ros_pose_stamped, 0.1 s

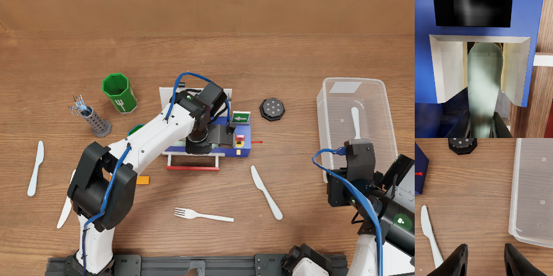R 208 -317 213, 56 5 -82, 8 -100 0, 30. L 333 -10 55, 1 -8 -100, -100 3 -1, 17. Camera 53 -32 861, 35 1 -94, -1 -100 -1
right_pose: {position: {x: 0.2079, y: -0.3165, z: 0.2125}, orientation: {x: -0.954, y: -0.040, z: -0.296, w: 0.013}}
right_gripper: {position: 0.0297}
left_pose: {position: {x: 0.3334, y: -0.0100, z: 0.0554}, orientation: {x: 0.694, y: -0.719, z: 0.034, w: 0.025}}
left_gripper: {position: 0.0170}

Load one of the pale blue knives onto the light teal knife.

right_pose: {position: {x: 0.2080, y: -0.3164, z: 0.2125}, orientation: {x: -0.954, y: -0.040, z: -0.296, w: 0.013}}
right_gripper: {position: 0.0303}
left_pose: {position: {x: 0.3366, y: -0.0126, z: 0.0606}, orientation: {x: 0.692, y: -0.720, z: 0.041, w: 0.028}}
left_gripper: {position: 0.0100}
